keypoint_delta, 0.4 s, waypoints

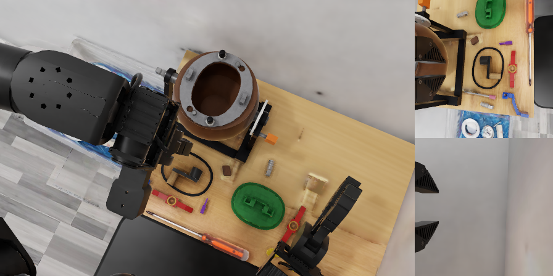R 272 684 64, 46 -50 74, 35 86 36, 44. L -60 668 146, 16 97 17, -91 8 40, 18. Camera 884, 0 97 23, 100 0 0

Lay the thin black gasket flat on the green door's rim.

R500500500498496498502504502 L476652523470504463458510458
